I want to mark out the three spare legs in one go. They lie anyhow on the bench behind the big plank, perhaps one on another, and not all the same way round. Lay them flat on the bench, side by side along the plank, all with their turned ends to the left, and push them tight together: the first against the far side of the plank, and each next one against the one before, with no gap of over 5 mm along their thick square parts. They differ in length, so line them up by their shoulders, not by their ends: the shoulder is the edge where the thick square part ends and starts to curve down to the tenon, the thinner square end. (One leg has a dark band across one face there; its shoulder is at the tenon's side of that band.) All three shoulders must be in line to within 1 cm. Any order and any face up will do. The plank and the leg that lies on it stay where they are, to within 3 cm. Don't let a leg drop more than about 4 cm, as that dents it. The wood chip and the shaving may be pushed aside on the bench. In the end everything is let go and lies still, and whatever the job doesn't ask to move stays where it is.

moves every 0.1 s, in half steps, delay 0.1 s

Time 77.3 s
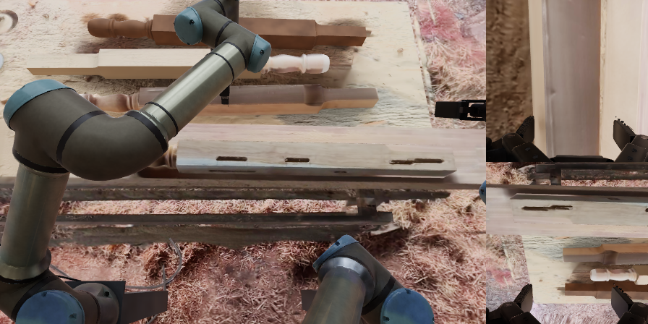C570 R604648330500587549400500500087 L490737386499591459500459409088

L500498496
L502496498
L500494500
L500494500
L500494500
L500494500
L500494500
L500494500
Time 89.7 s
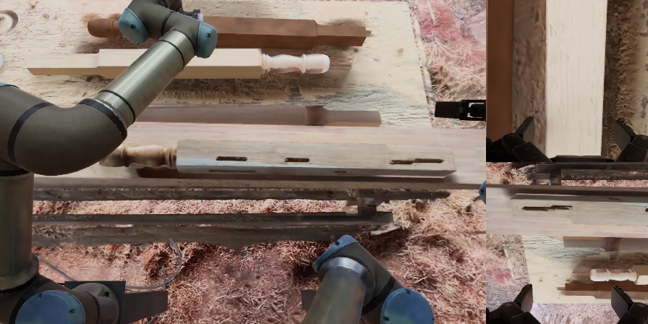C570 R604648330500587549400500500087 L454736421500600499501499400088

L500536500
L500526500
L500526500
L500528500
L500530498
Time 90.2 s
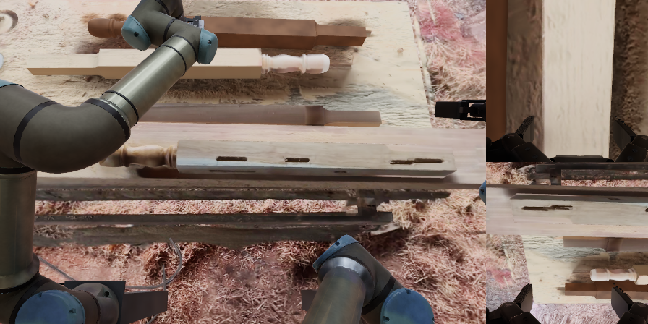C570 R604648330500587549400500500087 L454742421500600499501499400088

L500518498502500500460
L498508498502500500460
L500502500502500500460
L502496502500500500460
L502496500500500500460
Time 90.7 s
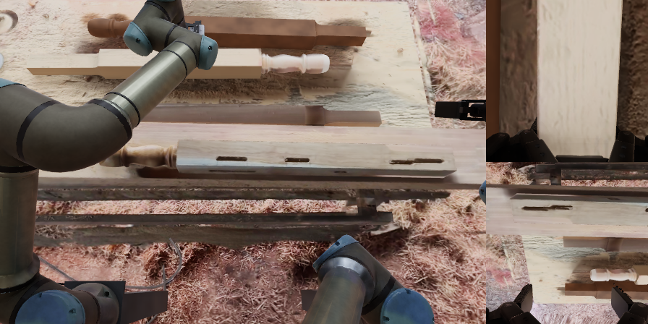C570 R604648330500587549400500500087 L453746421500600500501500400067

L502496500500500500460
L502496502500500498460
L502496502
L502496502
L502496502
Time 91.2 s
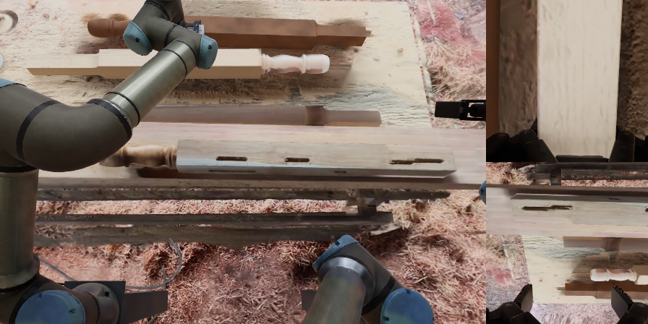C570 R604648330500587549400500500087 L453746421500600499501499400067

L502496502
L502488502
L502480502
L502458500
L506438501
L514406497
L523392494
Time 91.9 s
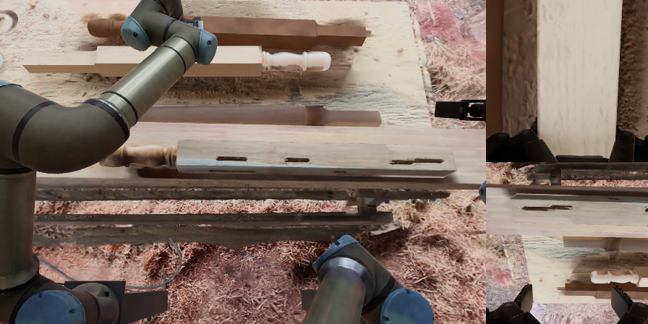C570 R604648330500587549400500500087 L454740420500600498501498400067

L531378487
L540374483
L544378478
L546380478
L538398479
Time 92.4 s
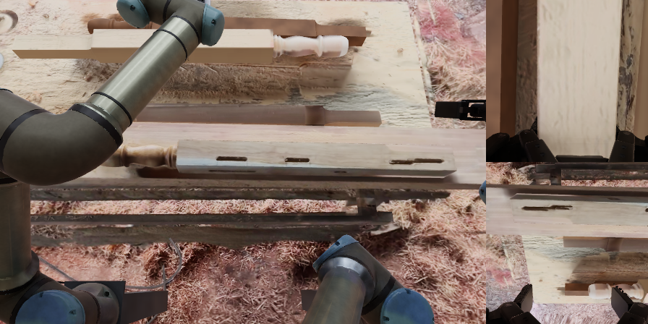C570 R604648330500587549400500500087 L461716416500600498501498400067

L533412485
L521440490
L517454493
L506474497
L504482500
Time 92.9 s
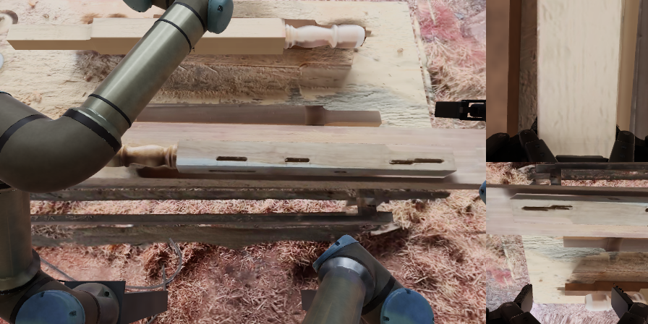C570 R604648330500587549400500500087 L467702413500600498501498400067

L502488502
L500488502
L500488502
L500488502
L500488502
L500490502
L500490502
L500492500
L500492500
L502492500502502500490
L502494500502506500490
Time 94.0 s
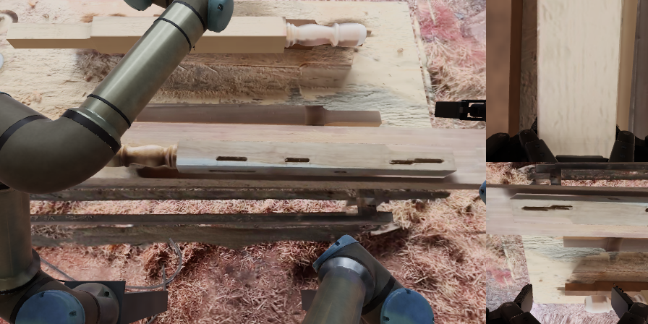C570 R604648330500587549400500500087 L467701413500600499501499400067

L506494499502516500490
L508494495502522500490
L513494493502532500490
L513494491502538500490
L515494491500544500490
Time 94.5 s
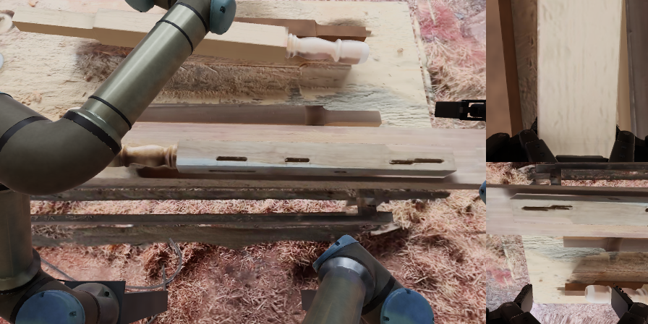C570 R604648330500587549400500500087 L468701412500600499486499401067

L515494491500542500490
L515494491500542500490
L517496491502542498490
L515496491502544498490
L515496491500544498490
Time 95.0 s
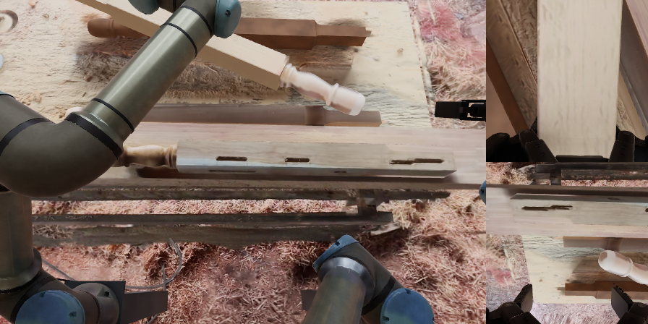C570 R604648330500587549400500500087 L471701410499600499454499411067

L515494491500544500490
L517494489500542500490
L517496491502542500490
L515496491502542500490
L515494491502544498490
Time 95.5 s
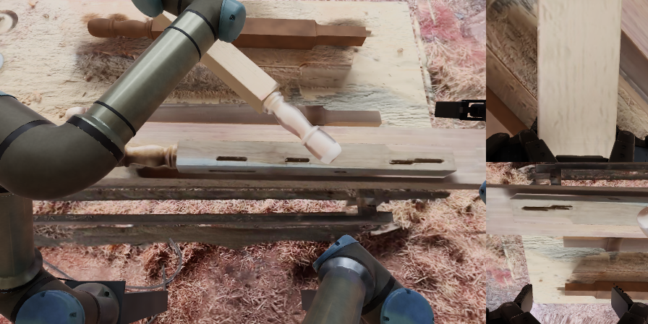C570 R604648330500587549400500500087 L475701408499600499427499432067

L515494489500544498490
L515494489500544498490
L515496489500542500490
L515496491502542500490
L515494491502542500490
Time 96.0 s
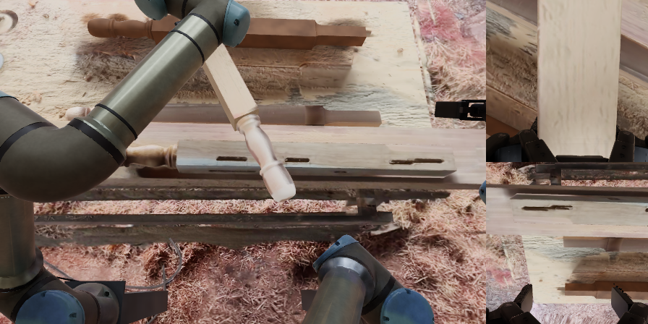C570 R604648330500587549400500500087 L478701406500600499408500460067

L515494489502544500490
L515494491500544500490
L515496489500544500490
L515496491500542500490
L517498491500542498490
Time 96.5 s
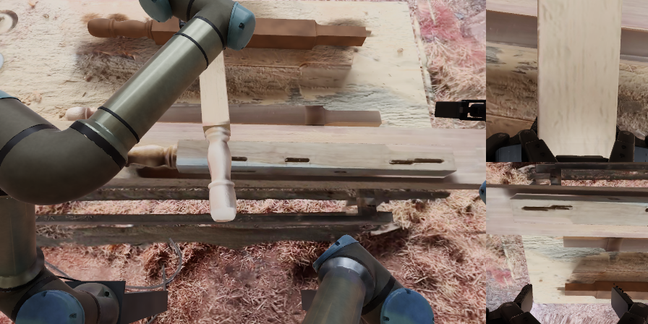C570 R604648330500587549400500500087 L481701404499600499400499494067

L515496491500542498490
L515496491500544498490
L515496489502544500490
L515494489502544500490
L517494489502542500490
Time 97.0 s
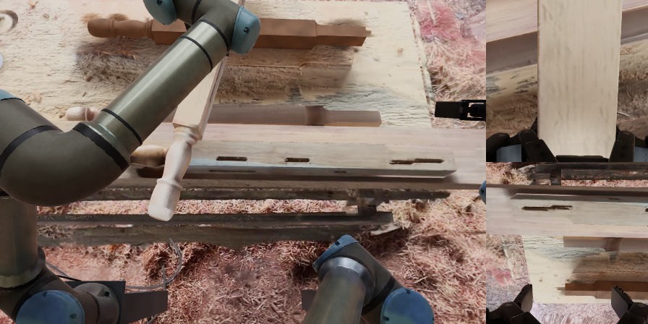C570 R604648330500587549400500500087 L484701402500600499404500527067

L517494491500542500490
L515496491500542500490
L515496491500544500490
L515498491502544498490
L515498491500544498490
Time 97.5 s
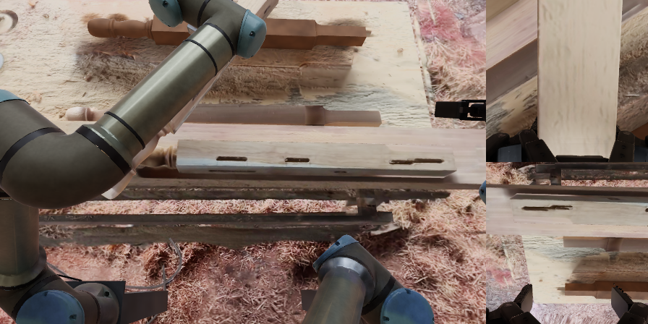C570 R604648330500587549400500500087 L487701400499600499418500558067

L515498491500542498490
L517494491500542500490
L517498491502542500490
L515498491502544500490
L515498491500544500490
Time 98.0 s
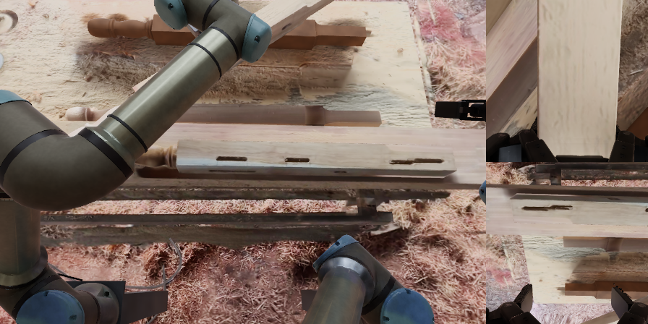C570 R604648330500587549400500500087 L491701398500600499442500581067

L515496489500544500490
L515494489500542500490
L517506491500542498490
L515512491500542498490
L513524493500534500490
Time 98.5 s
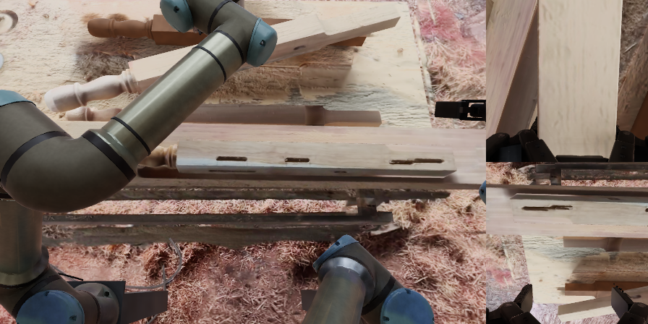C570 R604648330500587549400500500087 L494701396500600499472501596067

L509530493502524500490
L506534497502516500490
L506536497500516500490
L508524499500514500490
L504532496500510500490
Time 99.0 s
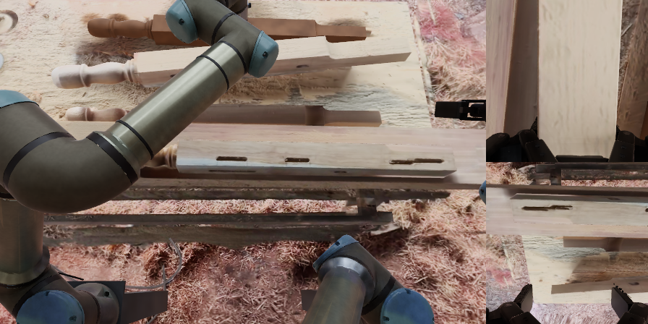C570 R604648330500587549400500500087 L495707395500600500490500599067

L502534496500508500490
L502536498500506500490
L504534500500506500490
L502538498
L502536498500506500490
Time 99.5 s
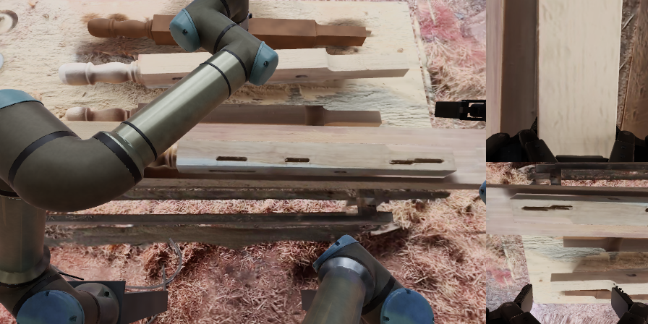C570 R604648330500587549400500500087 L496714394500600500496500600067

L502536498500506500490
L504532498500506500490
L502532498
L502534498
L502536498
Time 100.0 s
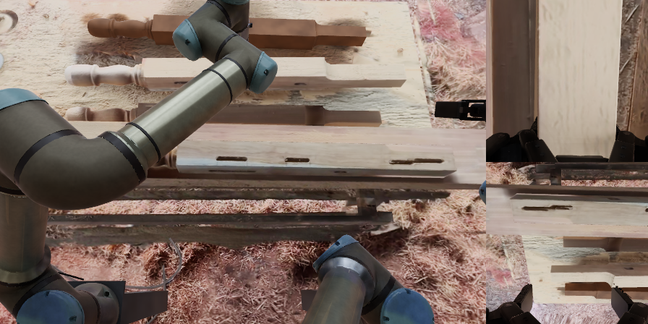C570 R604648330500587549400500500087 L496721394500600500499500600067

L502538498500502500490
L502536498
L500536498
L500534500
L500532498
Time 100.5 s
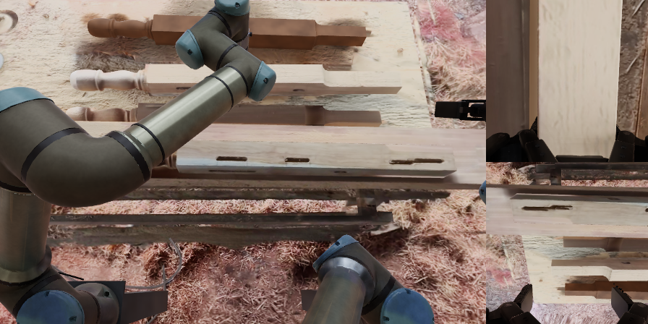C570 R604648330500587549400500500087 L496729394500600500500500600067

L502524500
L500520498
L502520500
L502522500
L502522500
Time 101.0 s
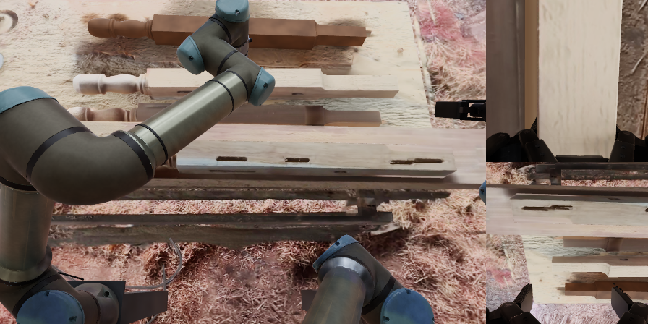C570 R604648330500587549400500500087 L496734394500600500500500600067

L500520498
L500518498
L500516498
L500514498
L500514498
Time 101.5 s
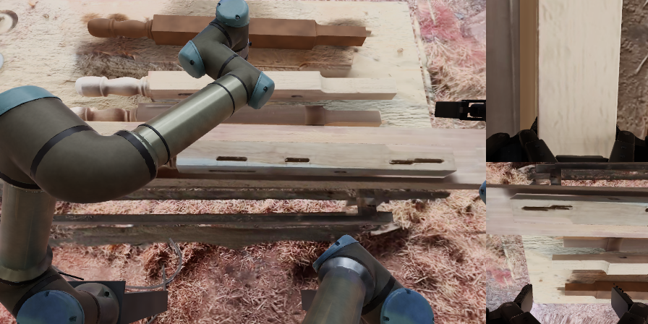C570 R604648330500587549400500500087 L496737394500600500500500600067

L500514498
L502512500
L502510500
L502510500
L502506500
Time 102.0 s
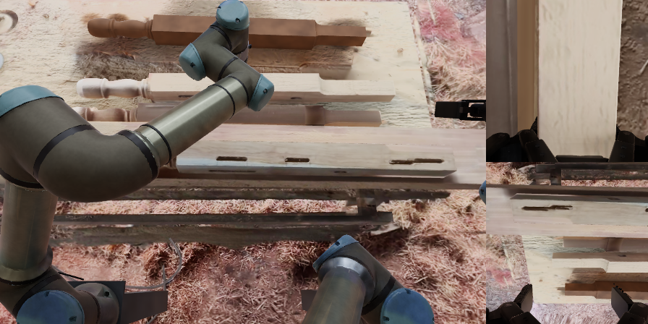C570 R604648330500587549400500500087 L496740394500600500500500600067

L502506500
L500508498
L500508498
L500508498
L500508498
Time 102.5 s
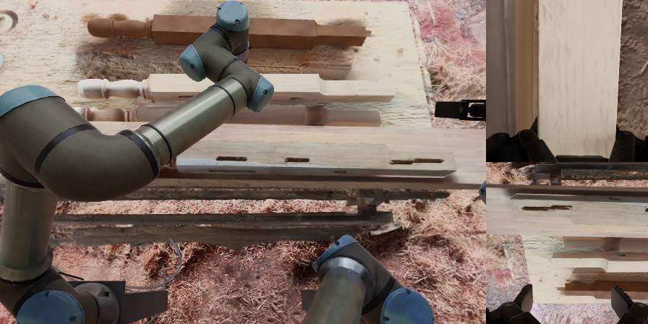C570 R604648330500587549400500500087 L496740394500600500500500600067

L500510498
L500510498
L502510500
L502508500
L502508500
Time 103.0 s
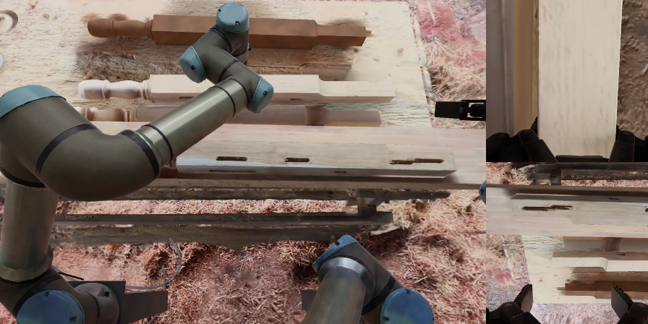C570 R604648330500587549400500500087 L496742394500600500500500600067

L502504500
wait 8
L502502500
L502502500
L504504500
L506502501
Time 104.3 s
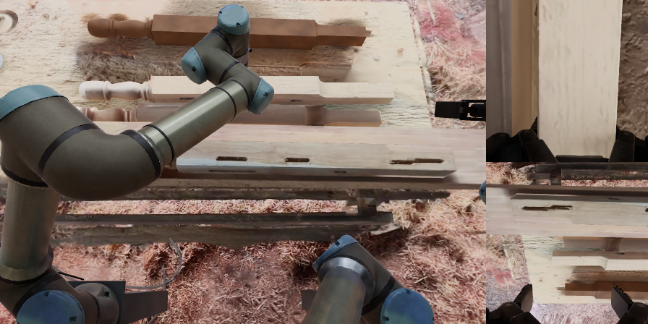C570 R604648330500587549400500500087 L497743394500600500500500600067

L506502501
L506500501
L506498503
L506500503
L506500503
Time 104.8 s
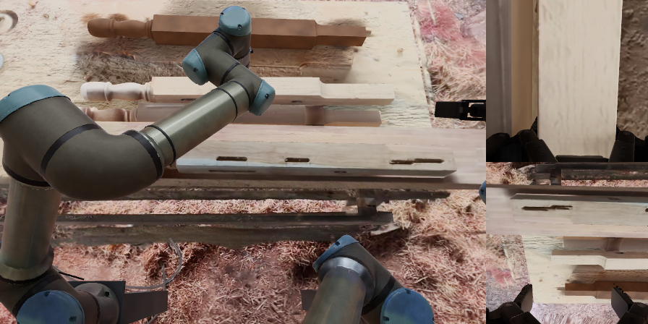C570 R604648330500587549400500500087 L498744394500600499500501600067

L506500503
L506500503
L504500502
L502502502
L502502502
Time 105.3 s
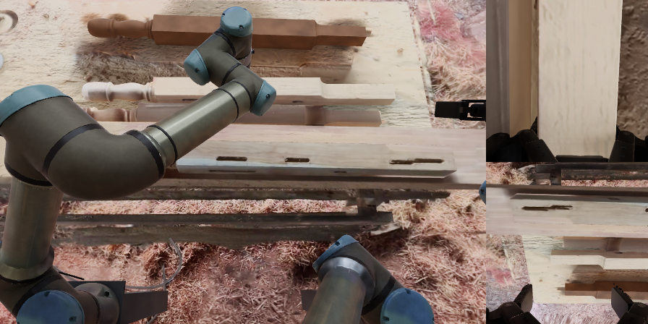C570 R604648330500587549400500500087 L498745394500600500500500600067

L500504500
hold
L500504500
L500504500
L500504500
